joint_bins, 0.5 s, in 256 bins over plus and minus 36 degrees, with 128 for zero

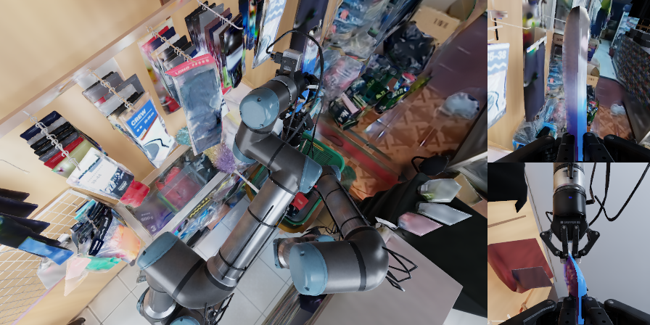R joints 66 -95 134 -108 94 -34, 462 -389 572, 29 -21 93, -84 -53 13, 8. L joints 25 -60 35 -126 -89 -192, 492 -401 670, 39 -78 -49, -83 -53 18, 7. Camera 139 -9 1252, 31 -16 -94, -47 -88 0

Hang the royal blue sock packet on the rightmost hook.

128 128 128 129 128 128 0 128 128 127 128 128 128 146
